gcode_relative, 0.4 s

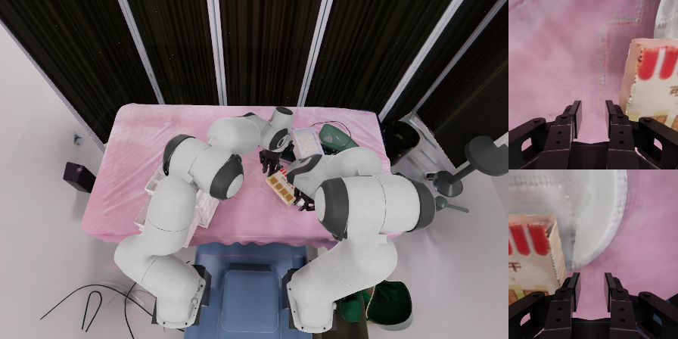R 322 -216 55, -13 28 -95, -77 -63 -8, 25. L 480 -77 53, -30 13 -94, -72 -68 14, 25. Camera -112 -8 1159, 48 -1 -88, 3 -100 2

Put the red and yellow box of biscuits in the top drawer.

T1 G91 G1 X-17.0 Y28.3 Z76.7 A1.9 B1.8 C2.1 S25.2
T2 G91 G1 X-20.8 Y32.8 Z76.4 A2.2 B1.6 C2.1 S24.9
